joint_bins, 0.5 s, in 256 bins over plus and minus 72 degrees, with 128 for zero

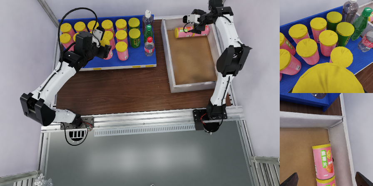R joints 1 123 120 -57 -28 -83, 522 -315 195, 44 47 -76, 89 -10 45, 82. L joints -30 81 72 -28 1 -1, 365 186 261, 69 -41 -59, -50 -86 2, 68. Camera -181 21 1031, 32 -1 -95, -6 -100 -1

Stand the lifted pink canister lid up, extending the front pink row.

124 144 139 129 133 118 223 128 139 117 151 128 128 159
